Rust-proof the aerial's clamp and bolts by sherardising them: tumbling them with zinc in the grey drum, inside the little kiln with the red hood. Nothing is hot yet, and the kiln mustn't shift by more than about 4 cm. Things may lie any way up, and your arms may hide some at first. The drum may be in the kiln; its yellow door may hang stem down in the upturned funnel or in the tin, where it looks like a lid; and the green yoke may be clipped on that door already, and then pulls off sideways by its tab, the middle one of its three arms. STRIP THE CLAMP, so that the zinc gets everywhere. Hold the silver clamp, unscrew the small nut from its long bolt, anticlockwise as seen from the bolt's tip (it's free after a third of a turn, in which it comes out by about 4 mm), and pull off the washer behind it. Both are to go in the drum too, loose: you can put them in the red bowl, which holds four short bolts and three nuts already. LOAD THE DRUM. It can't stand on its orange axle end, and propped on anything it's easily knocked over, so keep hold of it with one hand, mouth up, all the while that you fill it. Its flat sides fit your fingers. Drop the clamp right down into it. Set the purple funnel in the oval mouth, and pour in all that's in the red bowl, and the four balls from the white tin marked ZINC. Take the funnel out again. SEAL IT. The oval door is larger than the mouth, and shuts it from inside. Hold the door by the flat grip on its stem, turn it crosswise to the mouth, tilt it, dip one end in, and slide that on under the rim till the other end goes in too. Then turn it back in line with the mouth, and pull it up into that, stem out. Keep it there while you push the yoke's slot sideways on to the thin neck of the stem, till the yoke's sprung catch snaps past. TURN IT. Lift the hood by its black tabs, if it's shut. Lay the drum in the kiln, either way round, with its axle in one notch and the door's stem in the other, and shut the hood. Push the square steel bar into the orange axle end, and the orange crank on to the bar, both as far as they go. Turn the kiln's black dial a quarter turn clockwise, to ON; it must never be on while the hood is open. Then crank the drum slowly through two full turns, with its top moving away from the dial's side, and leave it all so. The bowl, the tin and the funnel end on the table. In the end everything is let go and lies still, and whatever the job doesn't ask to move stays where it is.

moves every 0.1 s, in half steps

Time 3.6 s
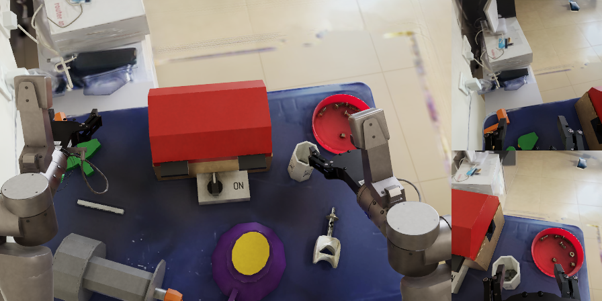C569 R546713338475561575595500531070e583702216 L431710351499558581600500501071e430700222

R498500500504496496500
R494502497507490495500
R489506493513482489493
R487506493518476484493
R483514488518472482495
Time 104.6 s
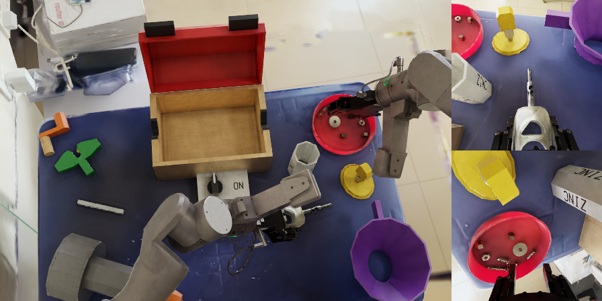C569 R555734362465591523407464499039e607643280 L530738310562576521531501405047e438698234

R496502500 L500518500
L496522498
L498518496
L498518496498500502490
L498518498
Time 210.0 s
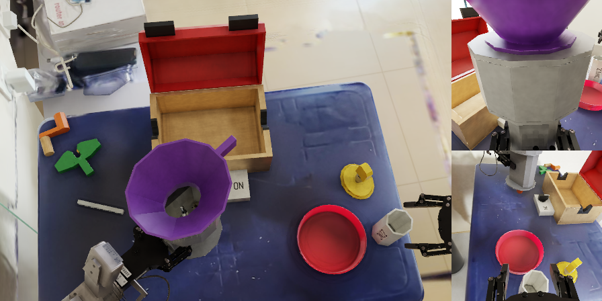C569 R571708300414551510504488599058e638630228 L482715302571516568569500428054e429695175

R444436498514482501494
R448442499514484501488
R450446497514486501491
R438438496516482502495
R422428494520478502500
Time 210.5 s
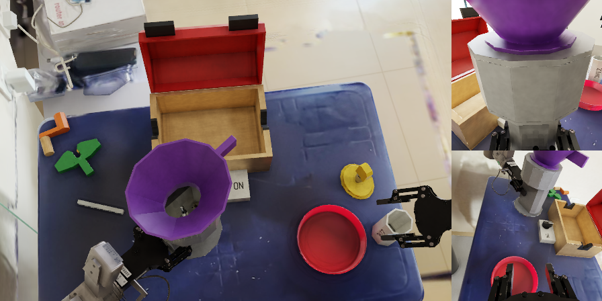C569 R558695299413550503491477597046e638630227 L482715302571516568569500428054e429695175

R426436495518478502491
R438448496514482501491
R440452496514482501490
R432450495516480502494
R432454495518480502494
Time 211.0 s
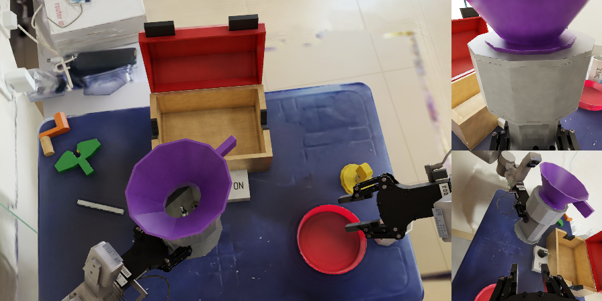C569 R539681298413549494473463589032e637633233 L482715302571516568569500428054e429695175

R434458493516480502500
R446466495512484501500
R444466494514482501494
R438466496516482502494
R454474495512486503500
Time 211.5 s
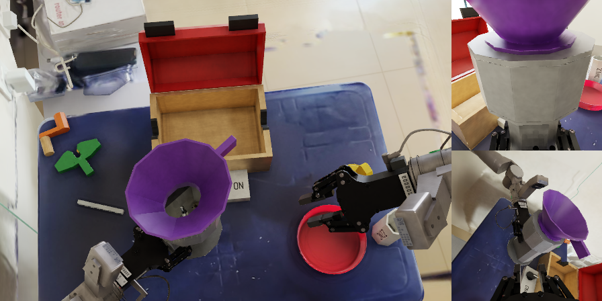C569 R525673296414549487461453579025e634637244 L482715302571516568569500428054e429695175

R454478495510486501500
R442478496514482501500
R436472496516482502500e472532558
R458480498510488501500e478528538
R464488494506490503500
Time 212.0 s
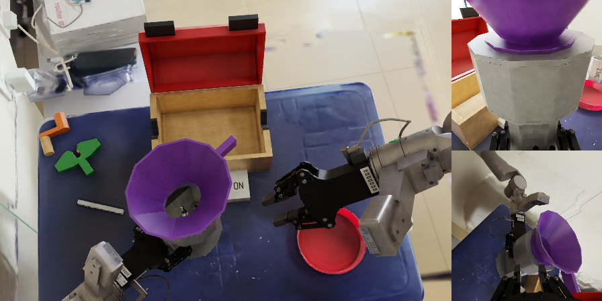C569 R512668295416550481452445568025e629642255 L482715302571516568569500428054e429695175

R466494499508490501500
R468490499508490503500
R474490499506492503500
R480494500504494500500
R484494500504496500500
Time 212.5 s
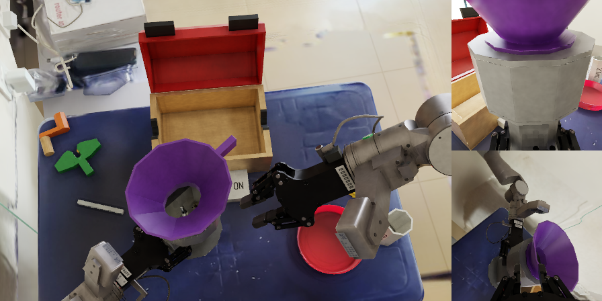C569 R505667294417551477447441562025e625644261 L482715302571516568569500428054e429695175

R486496503504496500500
R486496503504496500500
R486496501
R488496501504496500500
R492496501
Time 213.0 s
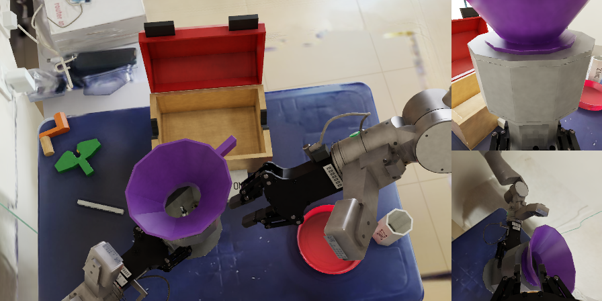C569 R502666294417551476446439558025e623645265 L482715302571516568569500428054e429695175

R498498502
hold
hold
R494504501498500498500
R486508503496498498500
R476512498496496498500
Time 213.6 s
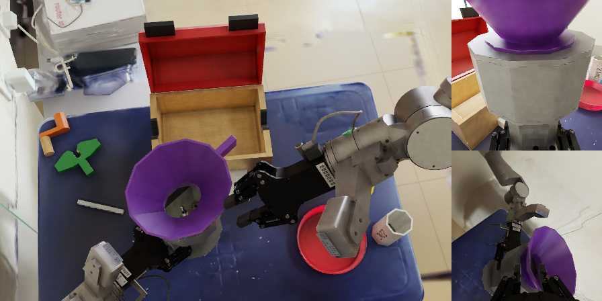C569 R500667294418552475444441558025e621645267 L482715302571516568569500428054e429695175

R472516495
R475514493498498498500
R484510494
R488508495
R488508497
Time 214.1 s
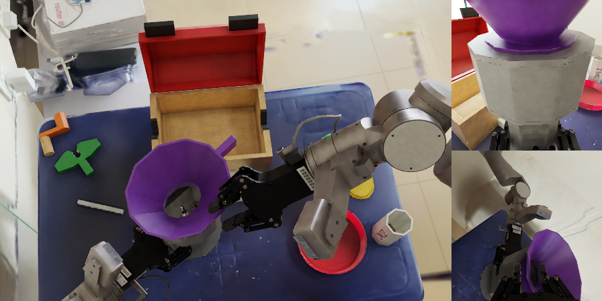C569 R495670293419553474443442558025e618647270 L482715302571516568569500428054e429695175

R486510495
R487508493
R487508493
R487508493
R490506495
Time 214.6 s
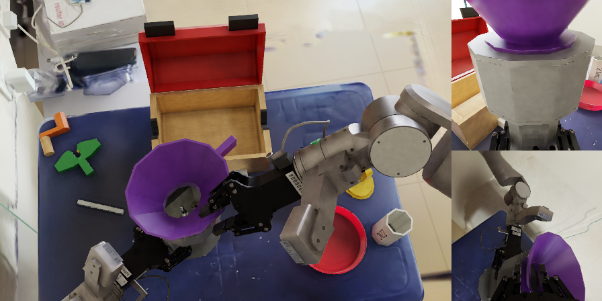C569 R492672292419553473443442558025e616648271 L482715302571516568569500428054e429695175

R496504496498498500475
R498502498498500500475
R500500500498500500488e502490500
Re502490500
hold
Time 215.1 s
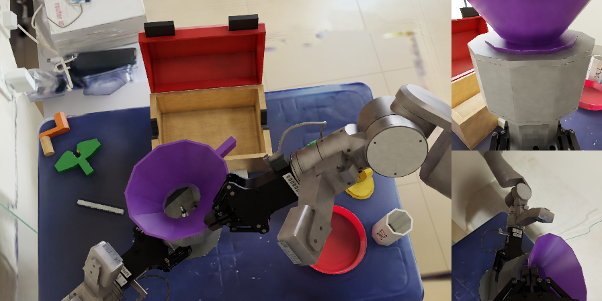C569 R492672291420553472442442558003e616647272 L482715302571516568569500428054e429695175

hold
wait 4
R500490500
R500480500
R500460500
R500444500
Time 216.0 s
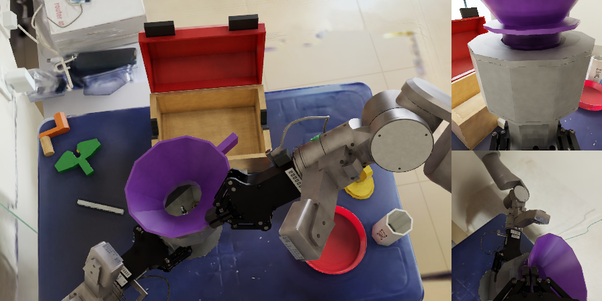C569 R492667292420553472443444559003e617645271 L482715302571516568569500428054e429695175

R517422488504500502498
R533408473504502502498
R547428469506504501498
R552456465506504501498
R554470463502504500498
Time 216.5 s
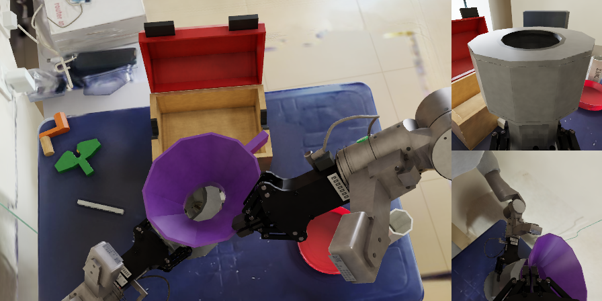C569 R501652285419552475444442560003e623640265 L482715302571516568569500428054e429695175

R532482477
R530512481504504500498
R539534470
R548546467500504500498
R530532479
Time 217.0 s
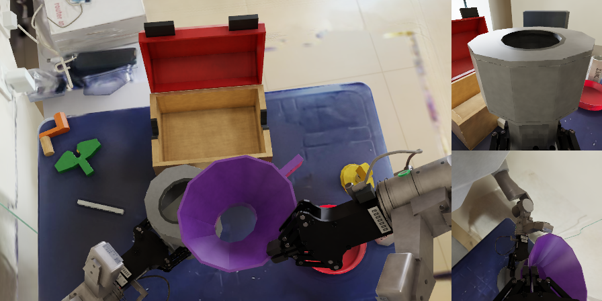C569 R512656278417552478447441560003e633637249 L482715302571516568569500428054e429695175

R524540482
R524554480500502500498
R531566475
R520544482
R518546484498502500498
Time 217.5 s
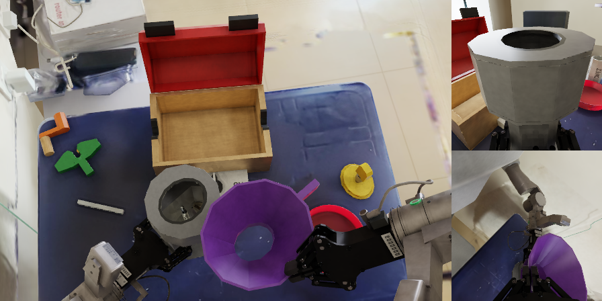C569 R518668274417552479448440561003e636635238 L482715302571516568569500428054e429695175

R518558482
R522570478498502500498
R516546483
R514546485
R516558485500502500498
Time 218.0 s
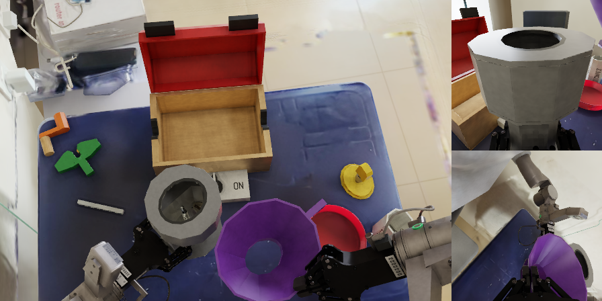C569 R522682271416552481449439561003e637633232 L482715302571516568569500428054e429695175

R520570482
R513546487
R511546489
R513560489
R516572483498502500498
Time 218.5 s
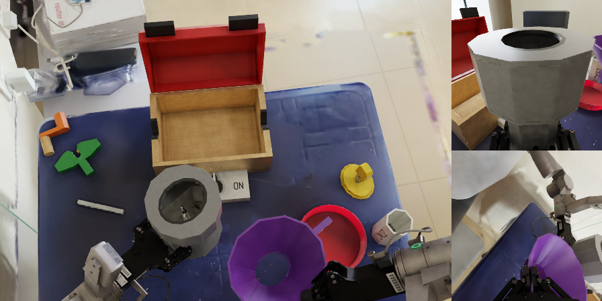C569 R526697268416552482449439561003e637632232 L482715302571516568569500428054e429695175

R509546487
R509546487
R509560489
R514572485
R507546487
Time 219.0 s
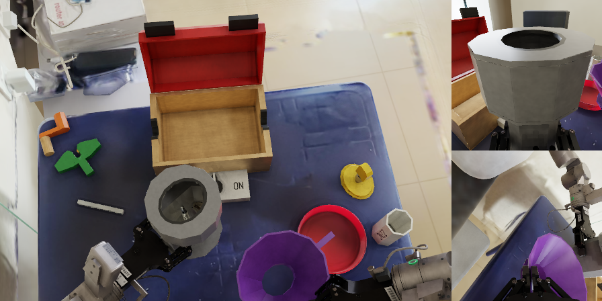C569 R530711266416552483450440562003e637635234 L482715302571516568569500428054e429695175

R505542488498502500498
R505546490
R507548489
R505536492
R503524494
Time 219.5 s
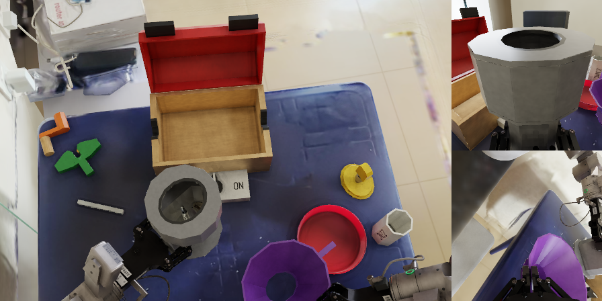C569 R532722264416552484450440563003e636638237 L482715302571516568569500428054e429695175

R498520496
R496518496
R496516496
R498516498
R498516500
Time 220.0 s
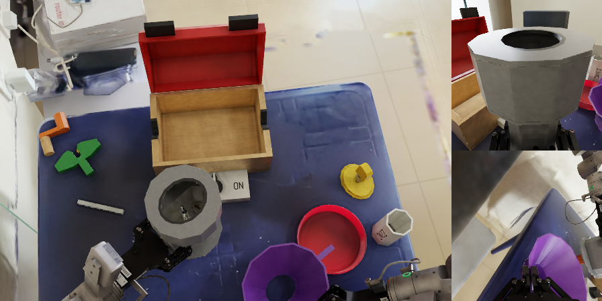C569 R532726264416552484450440563003e635640239 L482715302571516568569500428054e429695175

R498514498
R496512498
R496506498500500502522
R496502498500500502522
R498502498500498500516
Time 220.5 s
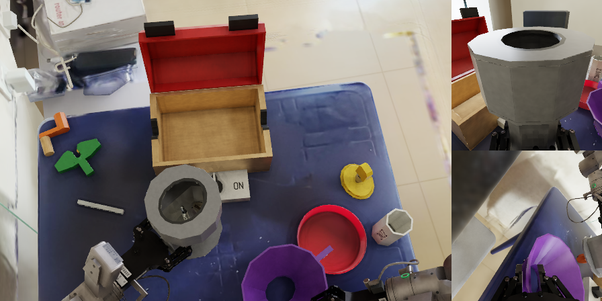C569 R532728264416552484451440563022e635641240 L482715302571516568569500428054e429695175

hold
hold
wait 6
R510494501
R520488504
R541476512
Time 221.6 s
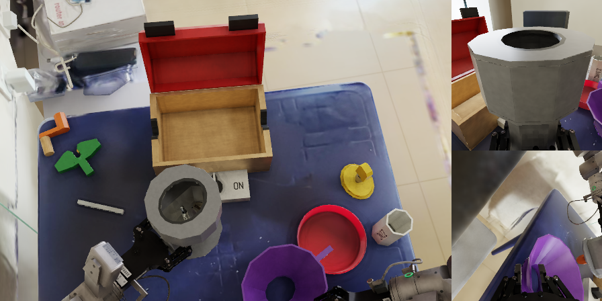C569 R534726264416551482450440562023e636639238 L482715302571516568569500428054e429695175

R555466515500504500500
R549470533494520499500
R536472544488532499500
R528476545486534499500
R522478542486534501500
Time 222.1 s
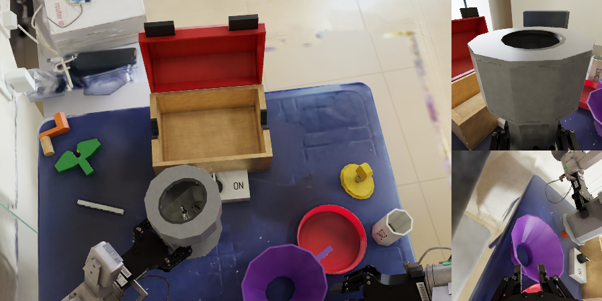C569 R544719273413550497466446577023e637632231 L482715302571516568569500428054e429695175

R520482540486534501500
R520484538486534501500
R519484536486534501500
R519488536484532500500
R517490532486530501508
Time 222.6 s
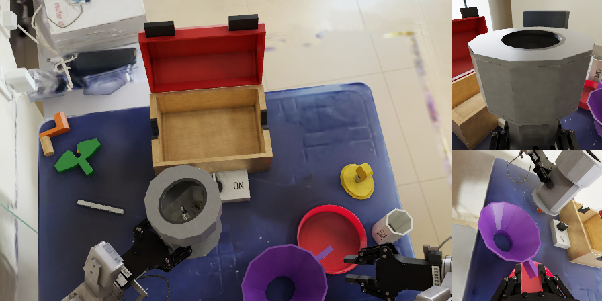C569 R548715284415550517492457590025e638627226 L482715302571516568569500428054e429695175

R515492530490528501508
R517494532488530501505
R519496536484532500500
R519498536486532501500
R517498536488530501500
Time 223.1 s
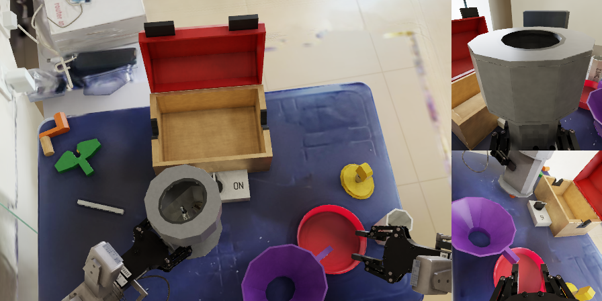C569 R553714294422552534519468593031e637624223 L482715302571516568569500428054e429695175

R515498534486530501505
R515500534488530501505
R517500536488530501500
R518504538486532501500
R516504538488532501500e499498510
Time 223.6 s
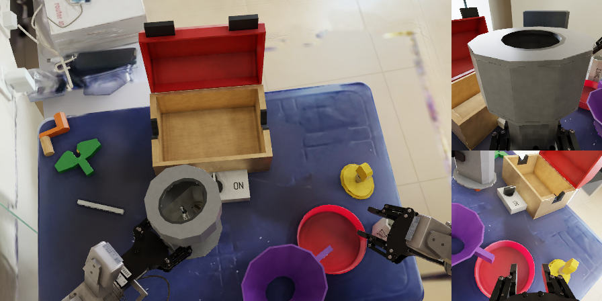C569 R558715305434557549546480586035e637624223 L482715302571516568569500428054e429695175

R513506535488530503500e501500514
R511514531486530503500
R513514533486532501500
R513514535486532501500
R512514539486532503500
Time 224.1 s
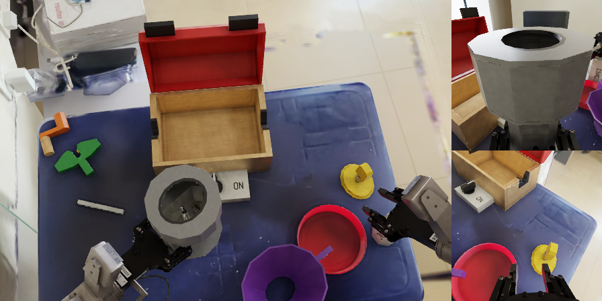C569 R563719314450564559571491570035e637627227 L482715302571516568569500428054e429695175

R510516537488528503500
R509514533490524501500
R508512525492520501500
R503504514496510502500
R505506511496508500500
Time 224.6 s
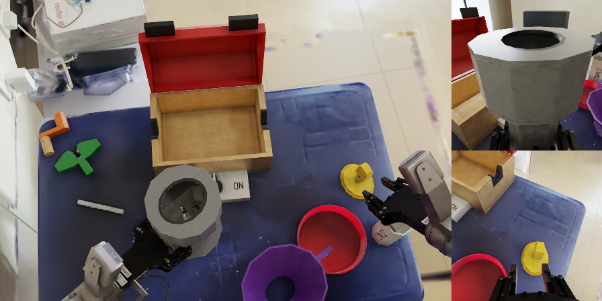C569 R565722321460568561582497557035e637631231 L482715302571516568569500428054e429695175

R507508513496512500500
R505508515496510500500
R505508513496510500500
R507506513496510500500
R505508511496510502500
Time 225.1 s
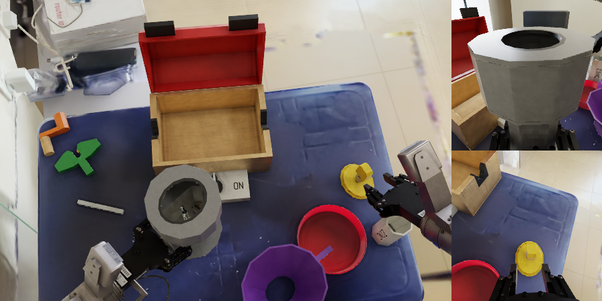C569 R567724324466570562587499549035e637634233 L482715302571516568569500428054e429695175

R505504511498508502500
R502502504
hold
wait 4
R497508506498500498500
R495516512
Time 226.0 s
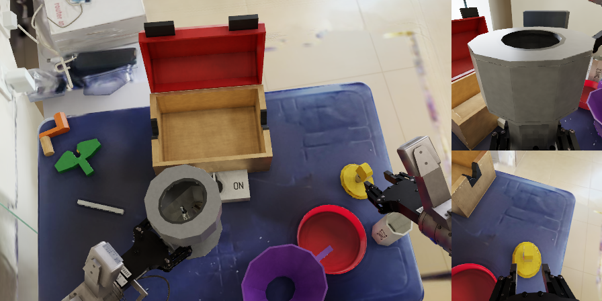C569 R567725326468571562588499547035e636635235 L482715302571516568569500428054e429695175

R488520521
R488524521
R488522519
R493514509
R495514506
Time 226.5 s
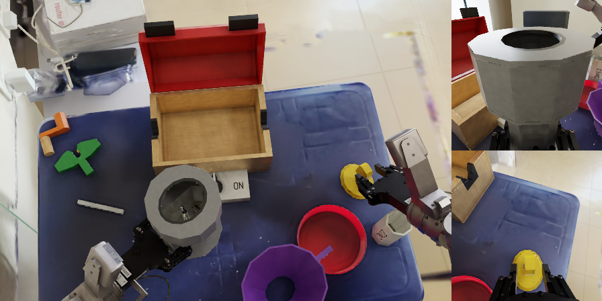C569 R565729330468571562588499547035e635640240 L482715302571516568569500428054e429695175

R495514508
R495514508
R495514506
R495514506
R495516506
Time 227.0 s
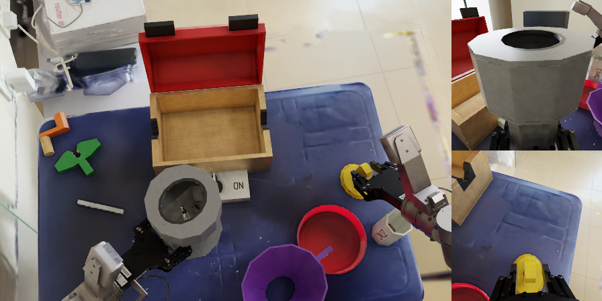C569 R564732333468571562588499547035e634643243 L482715302571516568569500428054e429695175

R498512504
R498508500500498500464
R498504496500498500464
R501504494500498500478
R500504496500500500487
